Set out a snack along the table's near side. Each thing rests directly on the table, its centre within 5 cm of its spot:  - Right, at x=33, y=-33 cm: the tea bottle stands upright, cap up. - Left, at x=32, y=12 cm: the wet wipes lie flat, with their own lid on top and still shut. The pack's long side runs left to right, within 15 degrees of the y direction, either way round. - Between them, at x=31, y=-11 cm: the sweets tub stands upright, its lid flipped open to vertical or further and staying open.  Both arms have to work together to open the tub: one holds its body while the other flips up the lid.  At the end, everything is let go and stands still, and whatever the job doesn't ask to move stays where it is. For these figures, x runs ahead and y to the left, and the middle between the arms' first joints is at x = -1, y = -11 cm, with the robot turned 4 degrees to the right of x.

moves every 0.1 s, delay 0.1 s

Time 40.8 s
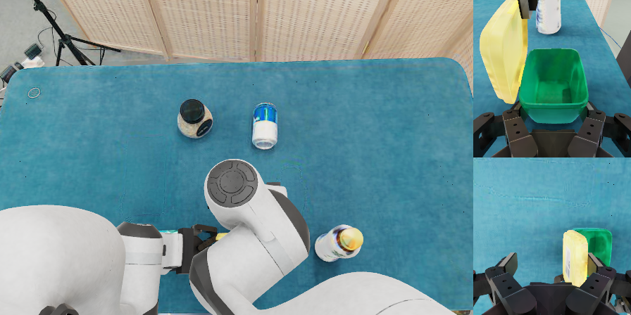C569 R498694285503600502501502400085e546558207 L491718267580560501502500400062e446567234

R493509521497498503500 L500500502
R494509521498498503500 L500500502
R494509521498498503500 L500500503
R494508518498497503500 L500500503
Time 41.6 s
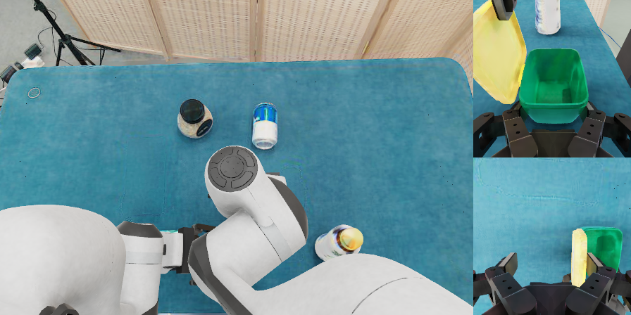C569 R497694289502600502501502400085e546560210 L491718267580560501501500400062e446567234

R495508511498498503500
R495508510498498502500
R495507507498499502500
R496505503
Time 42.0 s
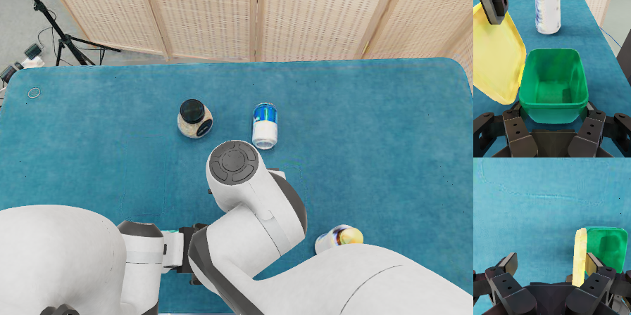C569 R497695291501600501502501400085e546560212 L491718267580560501501500400062e446567234

R497502501
hold
R499498500 L501500498
R499498500 L501500498
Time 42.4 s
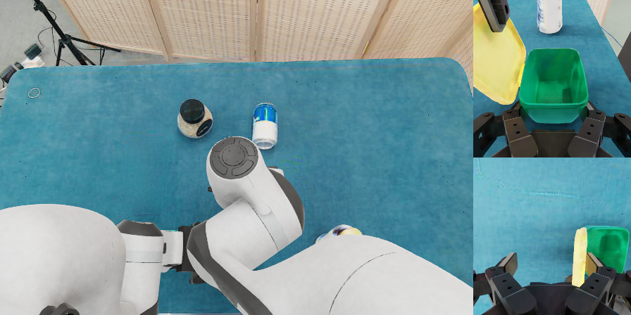C569 R496697292500600499503499400085e545561214 L490718268580560501501500400062e446567234

R499498500 L501500498
R499498500 L501500498
R499498500 L501500498
R499498500 L501500498
R499498500 L501500498
R499498500 L501500498
R499498500 L501500498
R499498500 L501500498
L501500498
R500497496 L501500498
R500496492 L501500498
R500490487 L501500498500501500523
R502485482 L501500498500501500523
R504475483 L500500499500500500523
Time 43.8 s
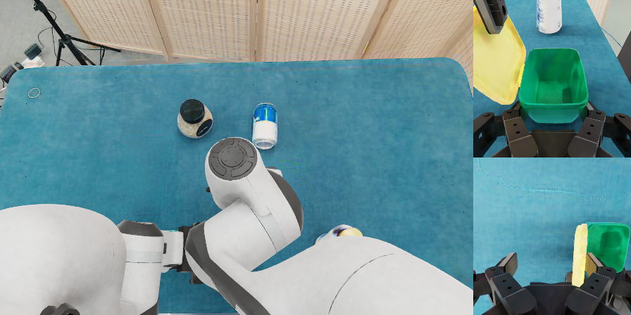C569 R495696292499600500503500400085e545561214 L491718268580560501501500400065e447567234

R507466483 L499500500500500500518
R510461484 L485491504
R512458484499499497500 L473482505
R512458484498499497500 L460466506
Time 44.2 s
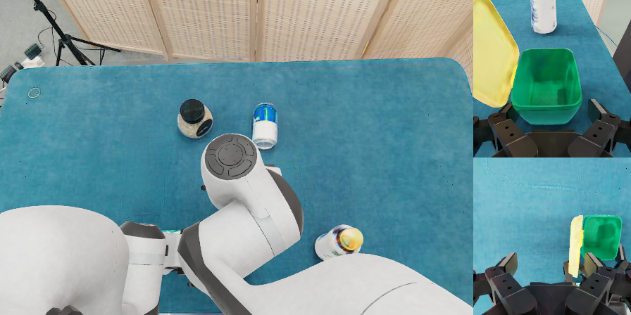C569 R493688291497600502502502400085e546559208 L490718266579561498498499400085e446567233

R511459484498500497500 L453451507501496499500
R510462486497500497500 L458437507501495498500
R509465487497500498500 L467429506502494498500
R508477488497500498500 L481442503502495498500
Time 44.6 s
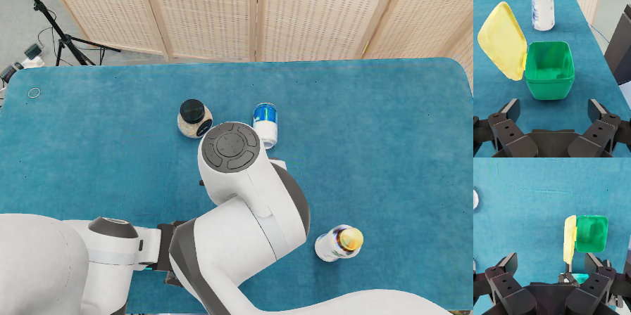C569 R494676290498600502502502400085e548556199 L478711267579561496496498400085e440563228

R508487488497500498500 L492458501502496498500
R509496488497500497500 L498474499502497499500
R509500488497499497500 L499486499
R509500488497499497500 L497492500
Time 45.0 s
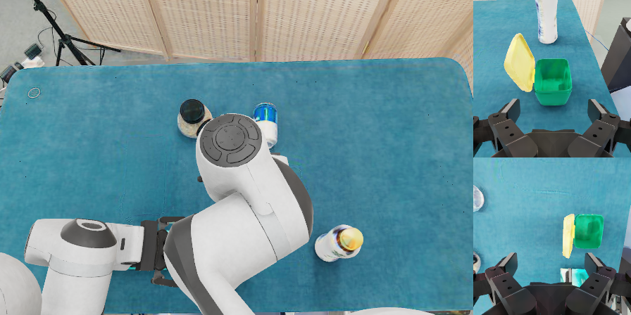C569 R494671290498600502502503400085e549555196 L475700267580560499498500400085e435557215

R508500489497500497500 L497492501
R507499491 L497492502
R506499494 L497492502
R504498496 L497494502
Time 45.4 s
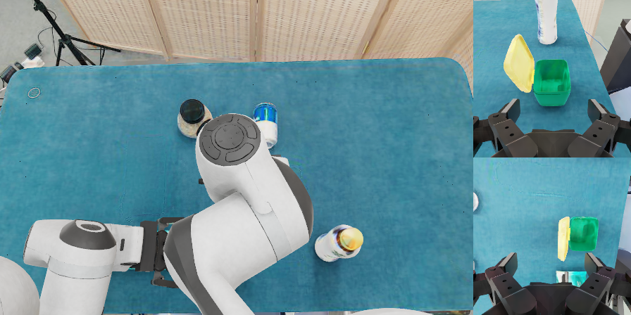C569 R495672288499600500503500400085e549555196 L475700267580560499499500400085e435557214

R503499497 L497496501
R503500498 L498499500
R502501499
L500503500
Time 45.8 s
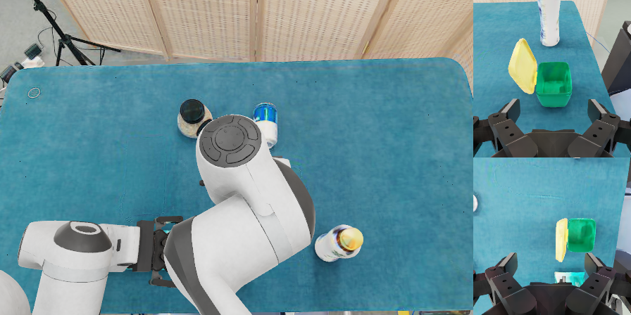C569 R496671287500600499503499400085e549555195 L475698267580560501501501400085e434556211

L500503500
L501503501
L501502501
L501502500
L501502500
L501502500
L501502500
L501502501
L501502501
L501502501
L500502501
L500502501
L500502501
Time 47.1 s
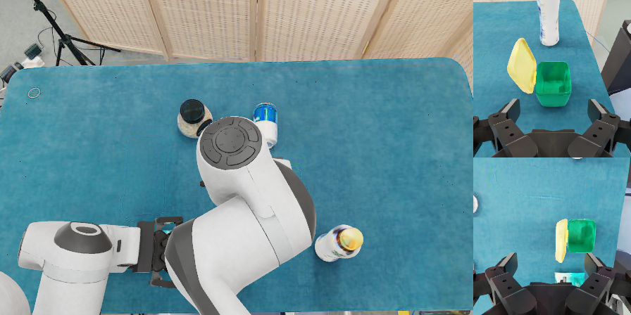C569 R496671287500600500503500400085e549555194 L475698267580560501500501400085e434556211

L500502501
L500502501
L500502501
L500502501
L500502501
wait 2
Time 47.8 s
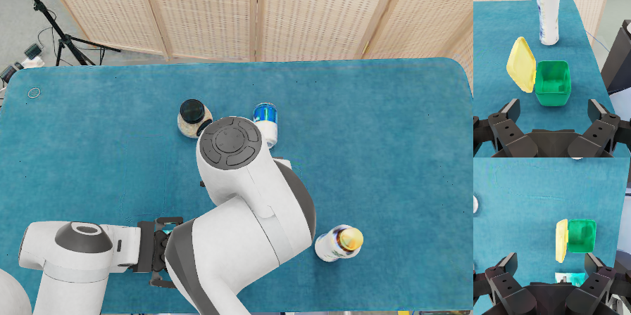C569 R496671287500600500502500400085e549555194 L474698267580560500500500400085e434556211

hold
hold
